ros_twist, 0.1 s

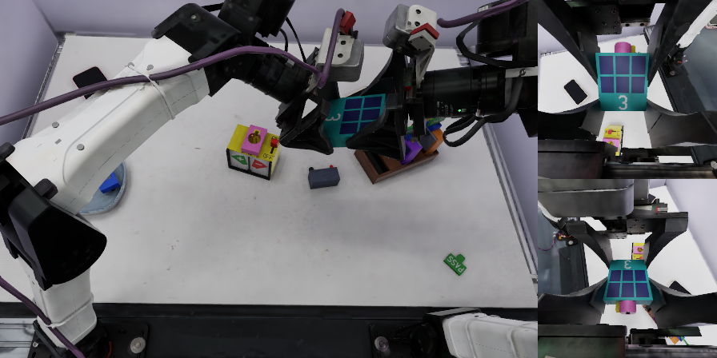R 289 -132 302, 22 87 -45, 97 -25 -1, 72. L 297 -102 273, -22 -88 -42, -97 25 -1, 72. Camera -2 8 698, 44 -3 -90, 0 -100 3

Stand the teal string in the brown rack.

right_twist: {linear: {x: 0.000, y: 0.000, z: 0.000}, angular: {x: 0.00, y: 0.00, z: 0.00}}
right_gripper: {position: 0.031}
left_twist: {linear: {x: 0.014, y: -0.007, z: 0.019}, angular: {x: -0.14, y: -0.13, z: -0.07}}
left_gripper: {position: 0.095}
